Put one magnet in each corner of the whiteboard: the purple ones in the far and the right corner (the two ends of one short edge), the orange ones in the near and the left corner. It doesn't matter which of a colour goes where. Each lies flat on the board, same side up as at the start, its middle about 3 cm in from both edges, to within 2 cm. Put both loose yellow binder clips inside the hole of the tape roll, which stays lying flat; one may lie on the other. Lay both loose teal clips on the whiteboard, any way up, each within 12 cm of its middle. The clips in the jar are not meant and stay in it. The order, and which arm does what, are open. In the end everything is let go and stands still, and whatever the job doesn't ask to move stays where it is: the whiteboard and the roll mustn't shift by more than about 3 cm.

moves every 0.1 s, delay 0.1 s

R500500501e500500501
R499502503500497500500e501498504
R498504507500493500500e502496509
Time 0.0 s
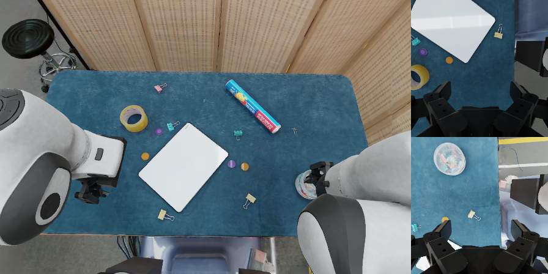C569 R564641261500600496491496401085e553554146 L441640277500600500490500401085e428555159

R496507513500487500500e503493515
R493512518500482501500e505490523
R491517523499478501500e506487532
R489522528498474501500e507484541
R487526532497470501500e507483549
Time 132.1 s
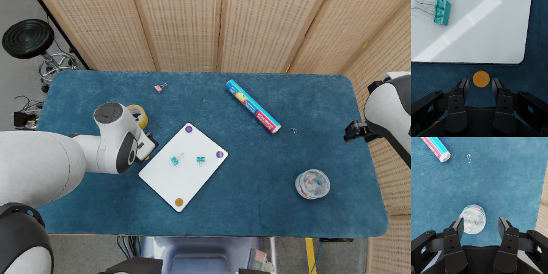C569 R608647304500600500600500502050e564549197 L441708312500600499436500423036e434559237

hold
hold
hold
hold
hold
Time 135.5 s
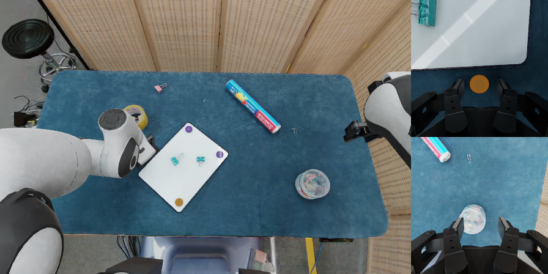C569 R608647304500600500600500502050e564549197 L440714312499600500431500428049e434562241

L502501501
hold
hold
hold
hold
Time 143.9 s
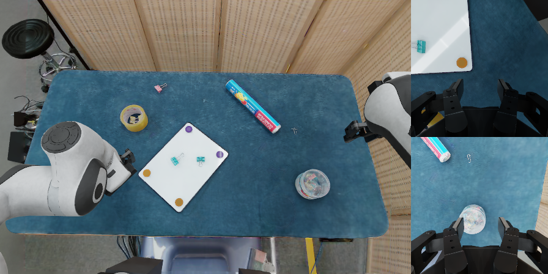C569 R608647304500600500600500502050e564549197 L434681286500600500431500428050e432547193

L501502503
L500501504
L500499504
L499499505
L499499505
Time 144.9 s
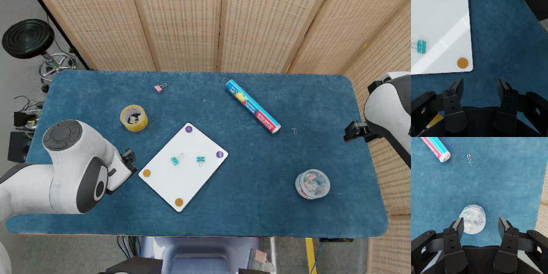C569 R608647304500600500600500502050e564549197 L434681287500600500431500428050e432547194

hold
hold
hold
hold
hold
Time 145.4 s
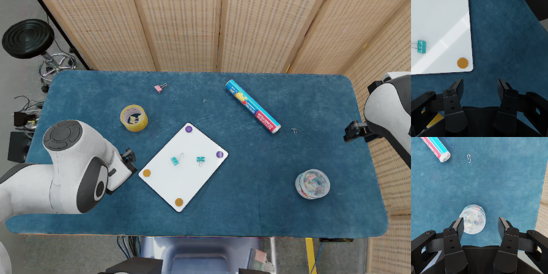C569 R608647304500600500600500502050e564549197 L434681287500600500431500428050e432547194

hold
hold
hold
hold
hold
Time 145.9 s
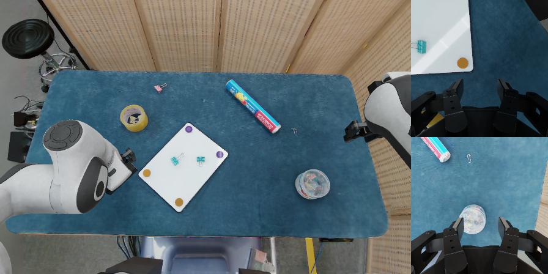C569 R608647304500600500600500502050e564549197 L434681287500600500431500428050e432547194

done
